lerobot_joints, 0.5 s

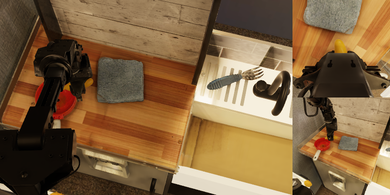R joints 17 15 23 3 53 76, 300 90 203, 1 0 -100, -87 -48 -1, 22. Camera 16 -135 999, 34 9 -93, 26 -96 0
{"j1.pos": 17.2, "j2.pos": 14.5, "j3.pos": 23.4, "j4.pos": 3.2, "j5.pos": 52.7, "j6.pos": 76.4, "grip.pos": 44}

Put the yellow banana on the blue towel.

{"j1.pos": 1.5, "j2.pos": 23.4, "j3.pos": 18.8, "j4.pos": 3.6, "j5.pos": 49.9, "j6.pos": 73.8, "grip.pos": 0}
